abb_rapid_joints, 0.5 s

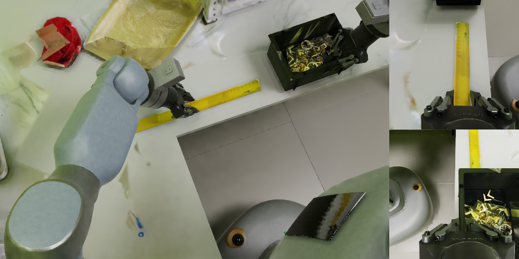R joints 14 -20 -74 115 31 -15 -47, 252 -399 78, 18 34 -92, 88 -47 0, 10. L joints 156 82 -92 -66 -46 8 50, 445 -140 12, -22 -44 -87, -88 47 -1, 31. Camera 190 147 978, 21 -23 -95, -75 -66 0
T_ROB_R: MoveAbsJ [14.4,-19.6,-74.2,115.5,30.7,-14.9,-47.1], vmax, fine, tool0;
T_ROB_R: g_MoveTo 10.3;
T_ROB_L: MoveAbsJ [155.6,82.1,-91.9,-65.6,-46.3,8.4,49.5], vmax, fine, tool0;
T_ROB_L: g_MoveTo 31.1;

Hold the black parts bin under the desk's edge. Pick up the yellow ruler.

T_ROB_R: MoveAbsJ [14.4,-17.1,-74.9,112.9,31.4,-14.3,-46.4], vmax, fine, tool0;
T_ROB_R: g_MoveTo 0.0;
T_ROB_L: g_MoveTo 0.0;
